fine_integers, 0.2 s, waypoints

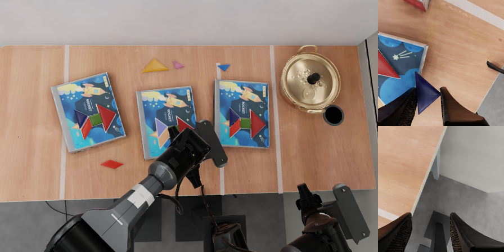R 80 -354 103, 13 -33 -93, -93 -37 0, 42. L 207 -35 51, -3 1 -100, -91 -42 2, 28. Camera 146 5 853, 19 -7 -98, 1 -100 7
8004,-35438,10274,24034,-16281,4417,4248,20709,-3508,5064,26404,-16866,-453,2779

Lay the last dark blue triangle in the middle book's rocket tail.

7997,-35421,10254,23946,-16264,4513,4326,24488,-1331,6097,29452,-9205,-118,2032
